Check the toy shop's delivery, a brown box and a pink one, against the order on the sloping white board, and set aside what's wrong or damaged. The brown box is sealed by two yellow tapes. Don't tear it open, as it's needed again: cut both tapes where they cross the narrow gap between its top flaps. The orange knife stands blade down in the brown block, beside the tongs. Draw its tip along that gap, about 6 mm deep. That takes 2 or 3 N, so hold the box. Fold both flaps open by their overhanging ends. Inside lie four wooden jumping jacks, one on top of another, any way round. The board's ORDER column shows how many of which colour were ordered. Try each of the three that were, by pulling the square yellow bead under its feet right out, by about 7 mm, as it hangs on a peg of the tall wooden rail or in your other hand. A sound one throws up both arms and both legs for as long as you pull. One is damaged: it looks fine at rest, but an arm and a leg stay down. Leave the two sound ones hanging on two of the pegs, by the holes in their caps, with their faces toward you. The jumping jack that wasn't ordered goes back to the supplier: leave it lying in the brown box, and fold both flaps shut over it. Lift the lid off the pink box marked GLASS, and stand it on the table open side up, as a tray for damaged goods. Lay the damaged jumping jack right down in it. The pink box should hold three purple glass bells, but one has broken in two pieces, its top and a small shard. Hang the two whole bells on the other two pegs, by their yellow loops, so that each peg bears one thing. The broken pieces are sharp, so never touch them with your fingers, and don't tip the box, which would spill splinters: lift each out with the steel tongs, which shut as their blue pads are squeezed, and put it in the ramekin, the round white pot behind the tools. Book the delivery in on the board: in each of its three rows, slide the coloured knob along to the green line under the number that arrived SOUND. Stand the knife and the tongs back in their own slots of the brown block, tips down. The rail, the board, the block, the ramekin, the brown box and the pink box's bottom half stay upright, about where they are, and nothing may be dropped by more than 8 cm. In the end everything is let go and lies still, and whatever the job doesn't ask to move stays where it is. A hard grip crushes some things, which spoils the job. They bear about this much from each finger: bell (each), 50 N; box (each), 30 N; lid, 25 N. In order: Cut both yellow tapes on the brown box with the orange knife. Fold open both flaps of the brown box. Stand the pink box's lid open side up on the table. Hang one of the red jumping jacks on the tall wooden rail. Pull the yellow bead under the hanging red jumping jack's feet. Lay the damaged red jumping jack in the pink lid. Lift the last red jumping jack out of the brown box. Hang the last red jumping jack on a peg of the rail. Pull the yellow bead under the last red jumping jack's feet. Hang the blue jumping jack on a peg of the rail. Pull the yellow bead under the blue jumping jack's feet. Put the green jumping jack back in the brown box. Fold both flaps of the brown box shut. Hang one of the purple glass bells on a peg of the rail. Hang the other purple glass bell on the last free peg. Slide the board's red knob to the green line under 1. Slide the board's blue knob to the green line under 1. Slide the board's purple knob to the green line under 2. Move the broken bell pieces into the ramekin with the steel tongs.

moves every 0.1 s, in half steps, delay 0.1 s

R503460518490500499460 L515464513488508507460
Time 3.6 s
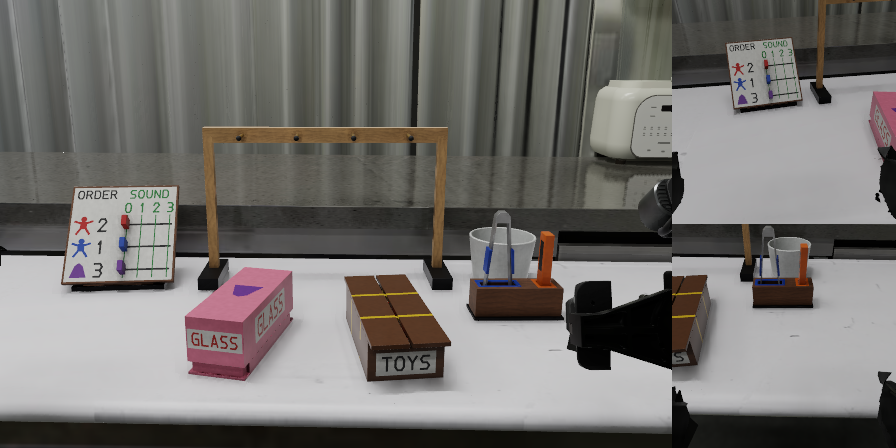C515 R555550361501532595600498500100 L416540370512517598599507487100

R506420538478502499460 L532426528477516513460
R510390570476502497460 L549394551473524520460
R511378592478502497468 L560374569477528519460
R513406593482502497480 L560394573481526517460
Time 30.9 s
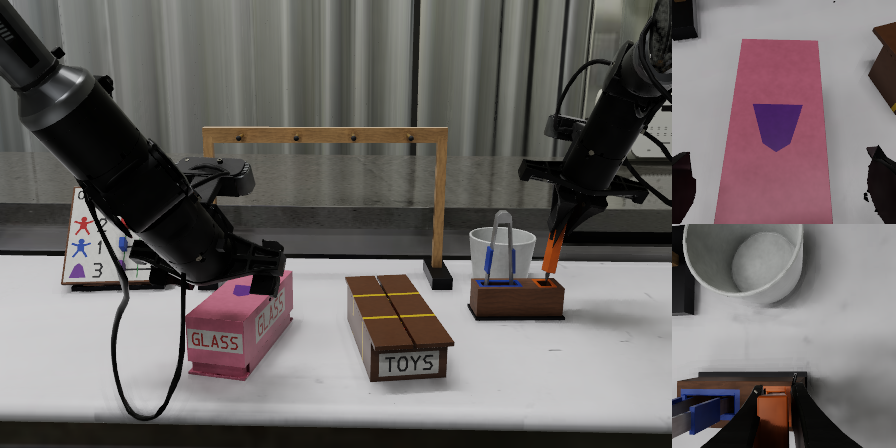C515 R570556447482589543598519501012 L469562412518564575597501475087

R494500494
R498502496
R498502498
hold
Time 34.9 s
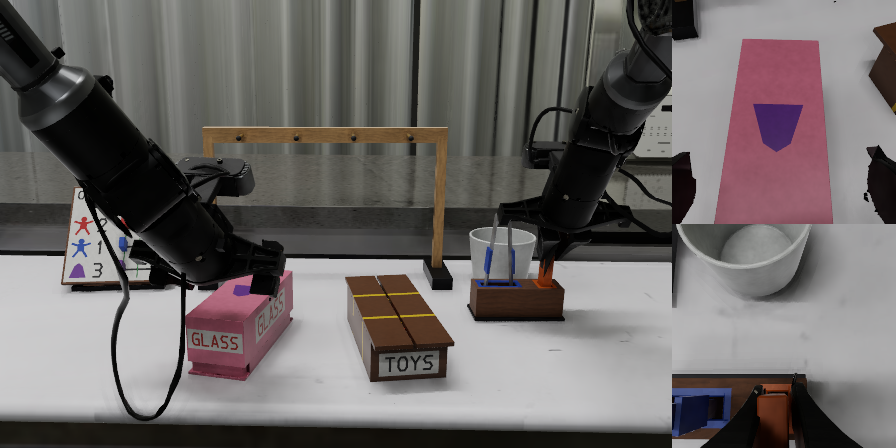C515 R566565443499583556600501500012 L469562412518564575597501476087

R502498508
R502498508
R502498508
R502498506
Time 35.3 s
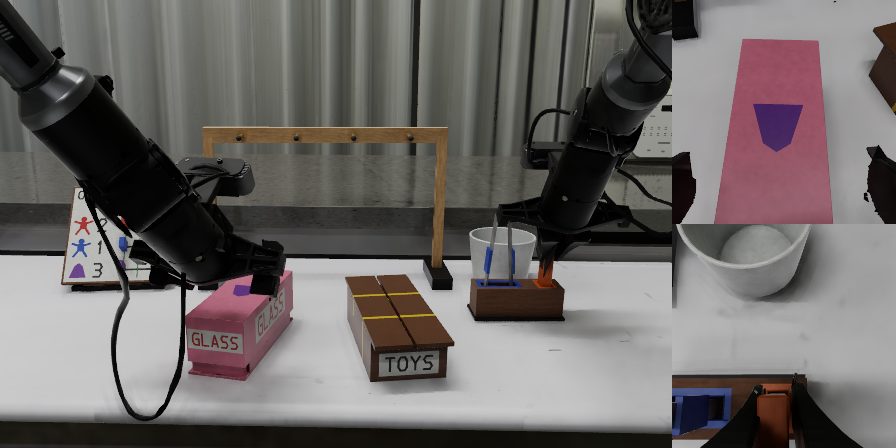C515 R566565443500583556600500500012 L469562412518564575597501476087

R502498506
R502498506
R502498504
R502498504
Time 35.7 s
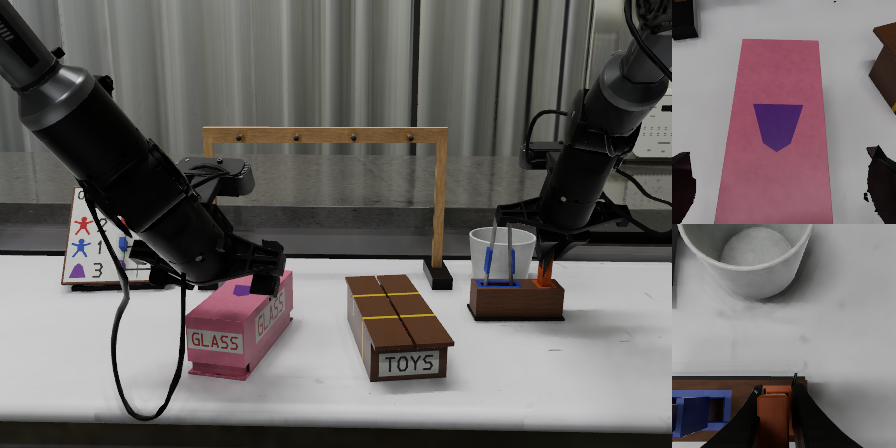C515 R566565443500582557600499500012 L469562412518564575597501476087

R502498504
R502498504
R502498502
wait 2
R502500502500500500525
R502500502500500500525
R500500502500500500519
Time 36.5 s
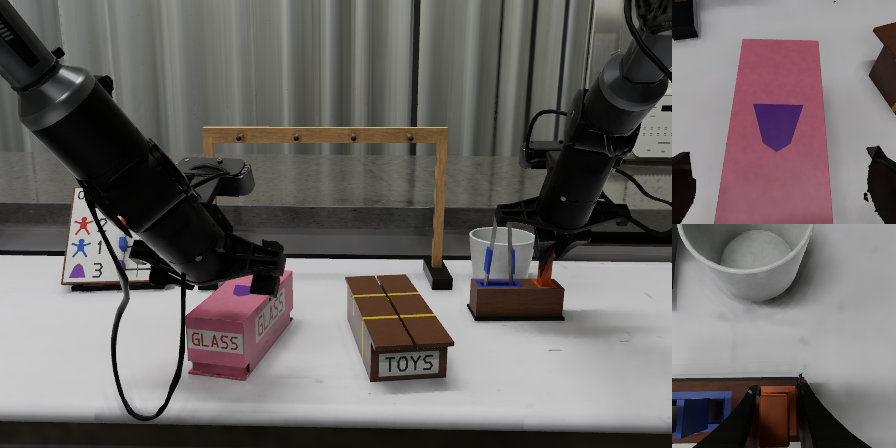C515 R566565444501582557600499500025 L469562412518564575597501476087

R500500500
hold
hold
hold
R500468468498500502483
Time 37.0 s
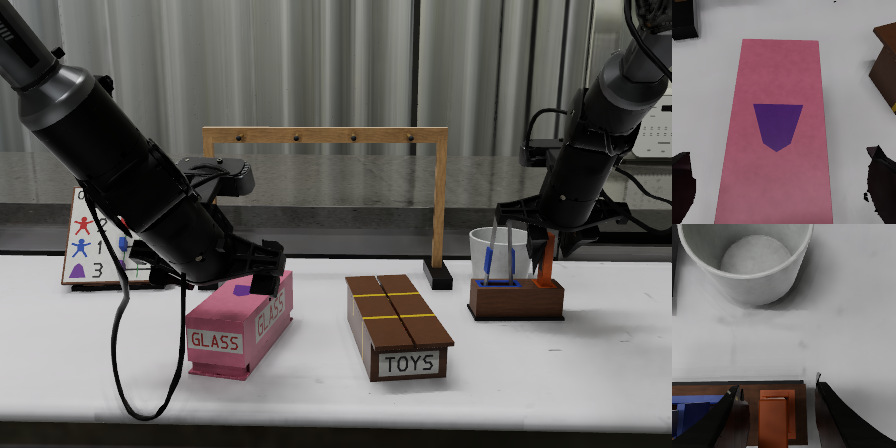C515 R566564444501581558600499500035 L469562412518564575597501476087

R501432438498502502483
R482440419504502504490
R467466416510504505500
R453500418513506509500
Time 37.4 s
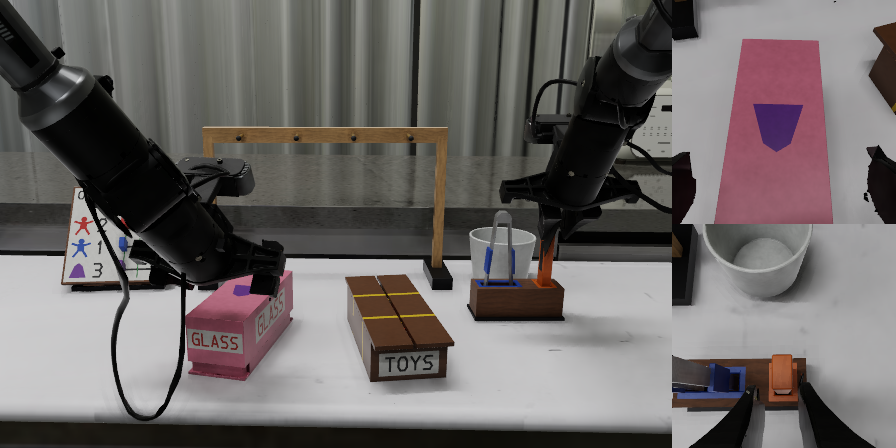C515 R564555434501580560600499500018 L469562412518564575597501476087

R461510446510504507500
R459508450515504509500
R457510446517506509500
R452514435519506509500
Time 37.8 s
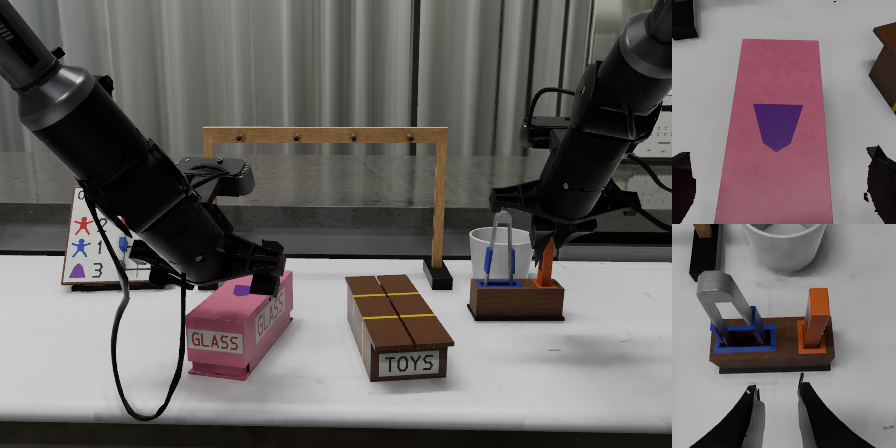C515 R557556424499575566600503499018 L469562412518564575597501476087

R463514452514504507500
R463512452516502505500
R459514448518500505500
R452518437518500507500
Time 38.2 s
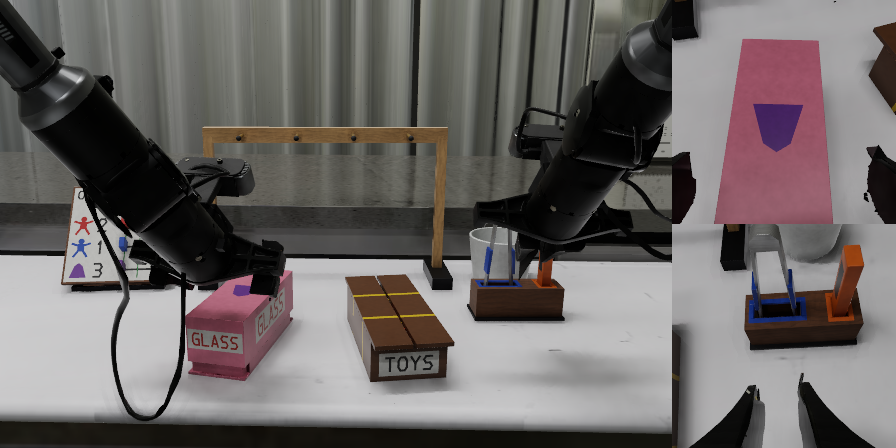C515 R551556417497570572600506499018 L469562412518564575597501476087

R465516452514500507500
R465516452514498507500
R461516446516496505500
R450518435518492505500
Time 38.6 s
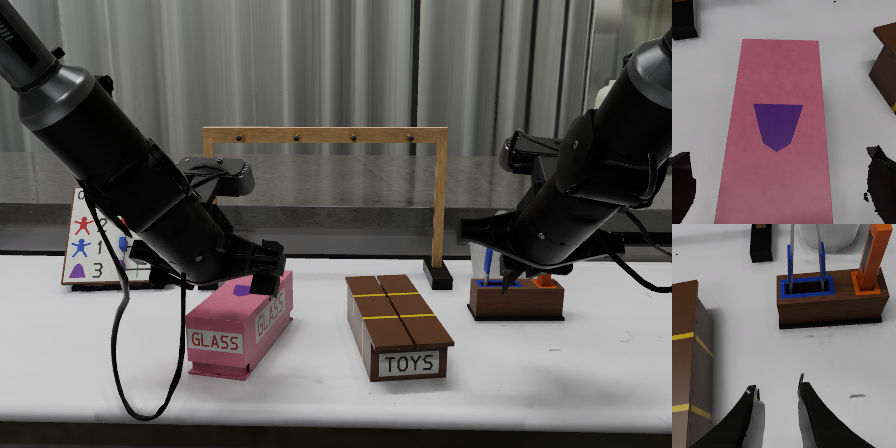C515 R544557408493563578600510501018 L469562412518564575597501476087

R463516452514494501500
R465518454512494501500
R461522450512490501500
R453528439514484501500
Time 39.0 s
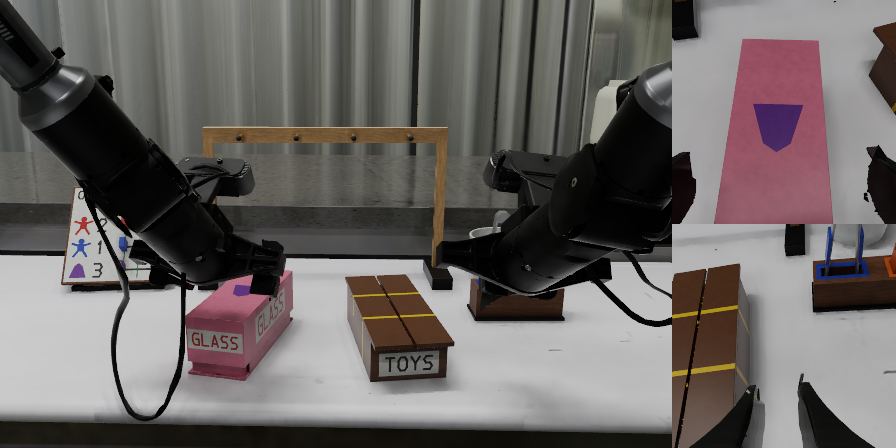C515 R535559398487555582599512507018 L469562412518564575597501476087

R465522454510488499500
R464536466506488498500
R458552472504488494500
R454568470501486490500
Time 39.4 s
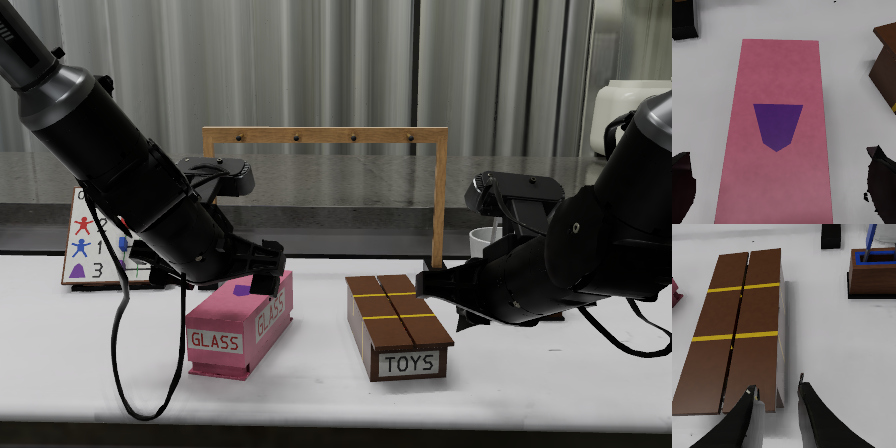C515 R529562391481551584598511516018 L469562412518564575597501476087

R467558476499490490500
R477554487499494490500
R484552493499496490500
R488552497499498490500
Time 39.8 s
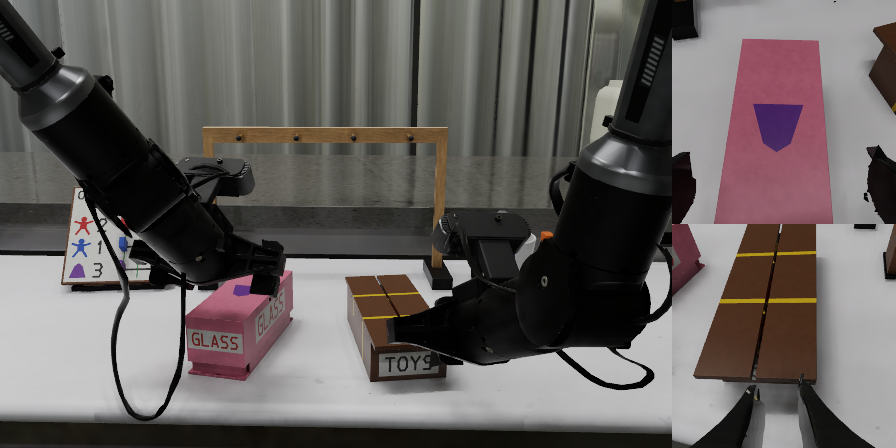C515 R522569389477552583597507522018 L469562412518564575597501476087

R488544499502498492500
R490536501502498492500
R492528502502500494500
R494524502
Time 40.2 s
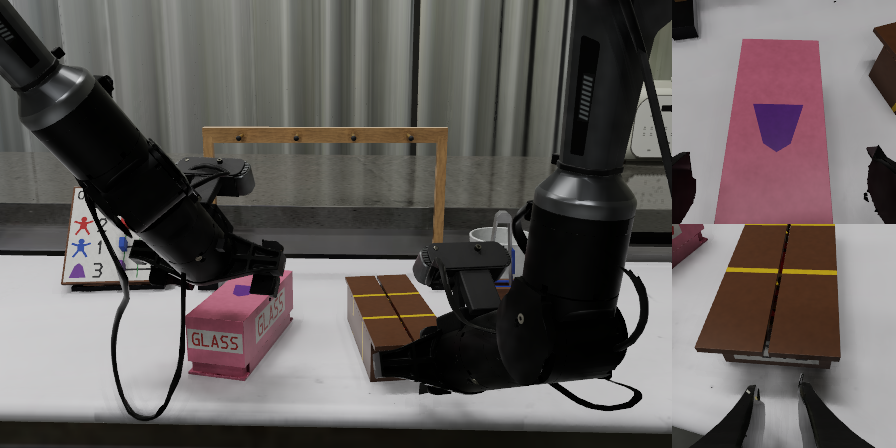C515 R520575388478553582597503524018 L469562412518564575597501476087

R496524502502500496500
R496524502
R496524502502500496500
R498518502
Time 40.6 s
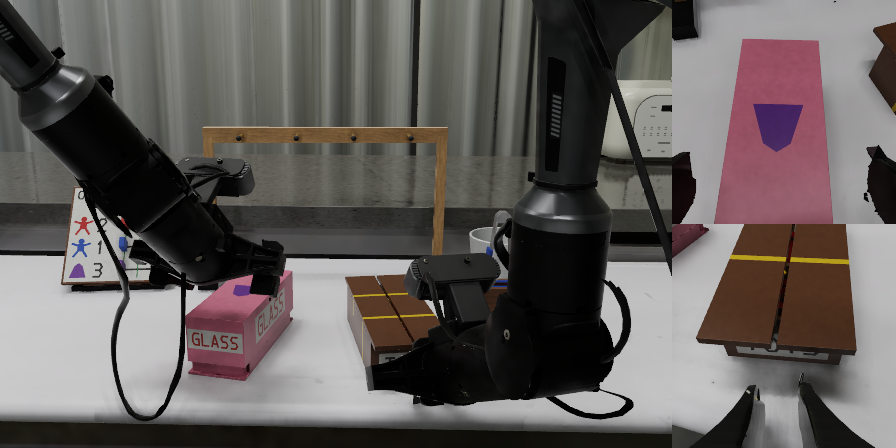C515 R518578388478553582597501525018 L469562412518564575597501476087

R500512500
R504508500
R504508500
R506508500
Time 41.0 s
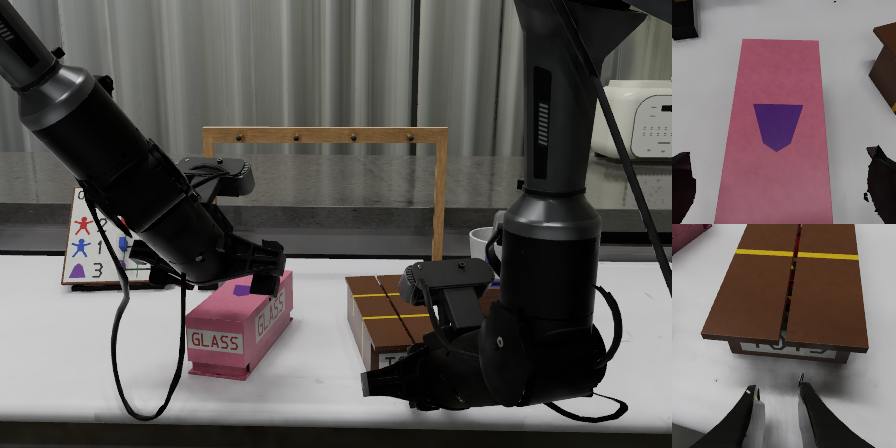C515 R517579388478553582597501526018 L469562412518564575597501476087

R506508500
R504506500
R504504500
hold
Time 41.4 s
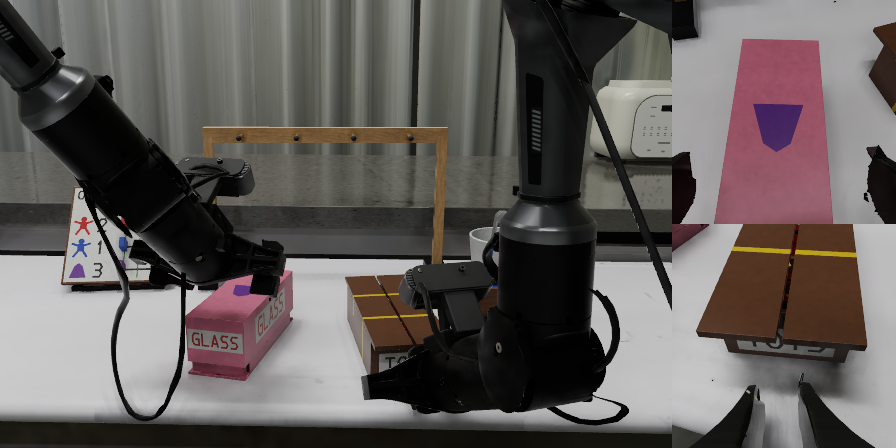C515 R518580389478553582597500525018 L469562412518564575597501476087

hold
hold
R501502514
R498502530500500498500
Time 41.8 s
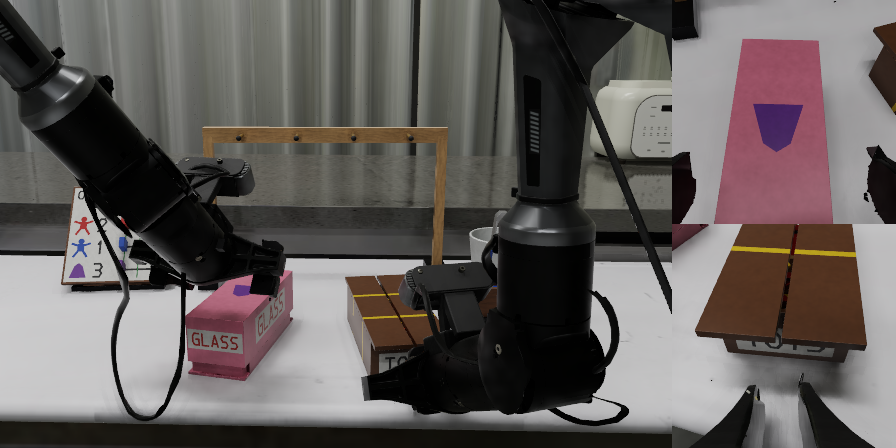C515 R518580389479552582597500525018 L469562412518564575597501476087

R494502544
R491504549
R492506531498496496500
R495506514498496496500
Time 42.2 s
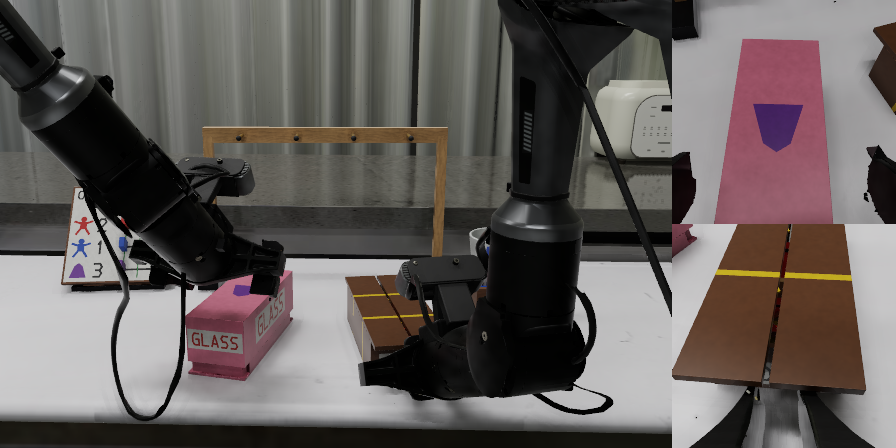C515 R518580395480552583597501523018 L469562412518564575597501476087

R496492504
R498476502
R498464502
R498458504
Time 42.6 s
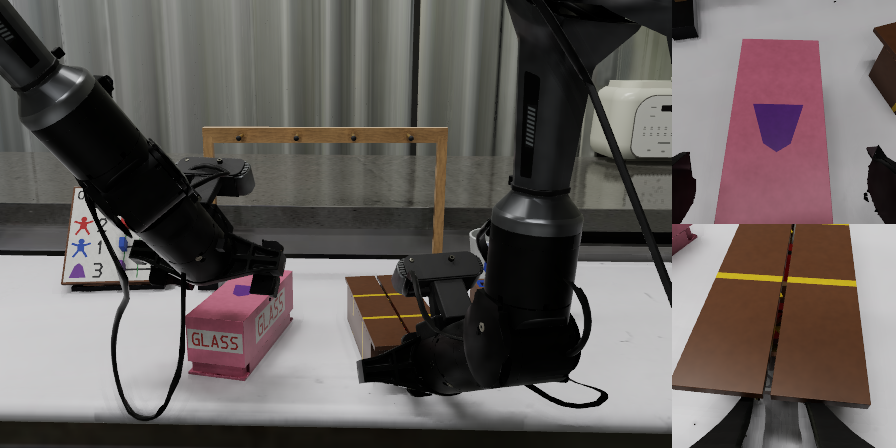C515 R517579396479553582597500525018 L469562412518564575597501476087

R500458504
R500456506
R498454508502500500510
R499452510502500500510
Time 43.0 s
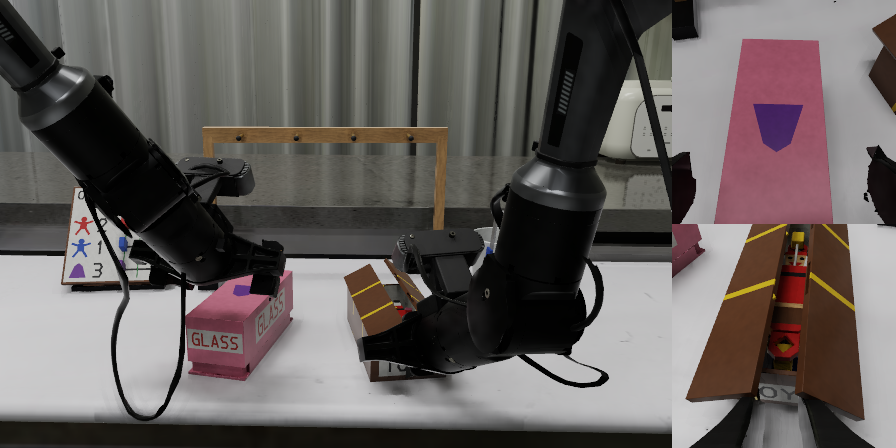C515 R517573395479554582597499525020 L469562412518564575597501476087

R498466508502498500506
R498478506
R496490506500498498527
R494494506500496498527
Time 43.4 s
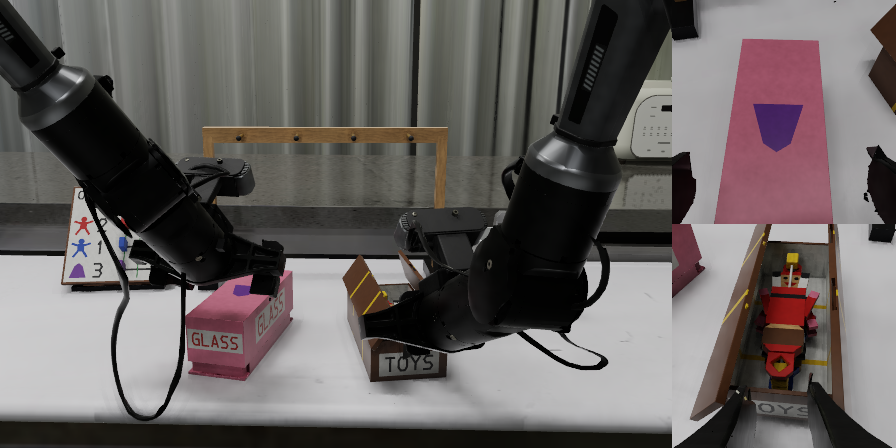C515 R518569396480553582597500524040 L469562412518564575597501476087

R494494508500496498540
R494494508500496500535
R494494506500496498522
R494494504500496498506
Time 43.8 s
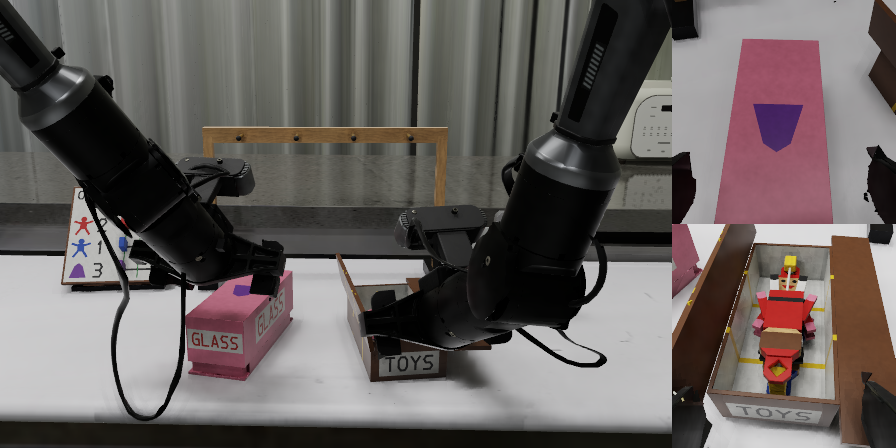C515 R518569397480553583597500523085 L469562412518564575597501476087

R494496502
R494496502
R494496504
R494496502
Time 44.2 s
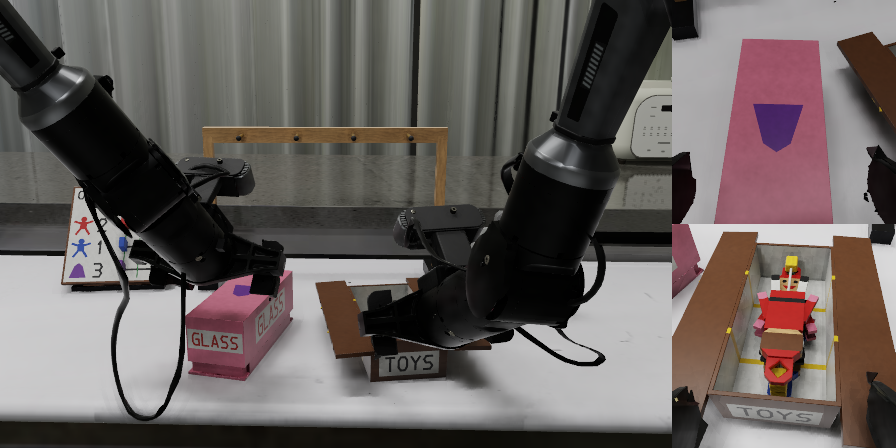C515 R518569397480553582597500524088 L469562412518564575597501476087

R496496502
R498496500
hold
hold
